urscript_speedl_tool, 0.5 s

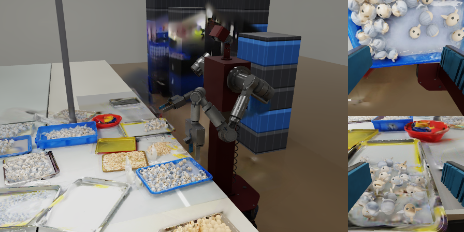R -84 732 2152, -87 37 -33, -34 4 94, 74. L 101 719 1417, -1 100 2, -34 -2 94, 74. Camera 839, 0 34 94, 100 0 0

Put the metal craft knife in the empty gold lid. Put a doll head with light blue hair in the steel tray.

speedl(in_tool([-0.005, -0.262, 0.147, 0.45, -0.20, 0.45]), a=5) # right
rq_move(0) # right
speedl(in_tool([0.000, 0.000, 0.000, 0.00, 0.00, 0.00]), a=5) # left
rq_move(0) # left
